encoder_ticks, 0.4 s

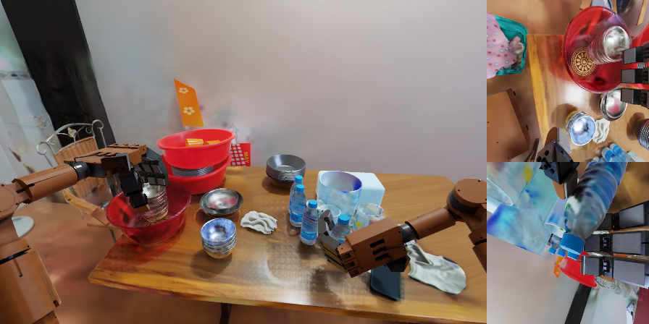R joints 150 -61 -107 -59 -79 -107 21, 640 -305 114, 99 -7 -14, -12 -91 -39, 37, tips -134 -49 134, -157 -112 126, -112 -123 125, -88 -147 113. L joints -121 -95 -117 119 -33 -80 -150, 607 297 275, -28 -12 -95, 82 49 -31, 115, tips -131 40 142, -207 171 112, -182 200 109, -154 226 98. Torso joints 477. Base. Camera 76 -1 657, 89 2 -45, 1 -100 -2
3757,1353,827,1377,1144,832,2290,37,-134,-49,134,-157,-112,126,-112,-123,125,-88,-147,113,669,971,713,3405,1671,1135,341,115,-131,40,142,-207,171,112,-182,200,109,-154,226,98,477,0,0,2048

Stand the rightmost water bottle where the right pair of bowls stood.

3739,1362,841,1323,1152,825,2342,36,-134,-50,134,-157,-112,125,-112,-123,125,-87,-146,113,669,971,713,3405,1671,1135,341,115,-131,41,142,-207,171,113,-182,201,108,-154,226,98,477,0,0,2048
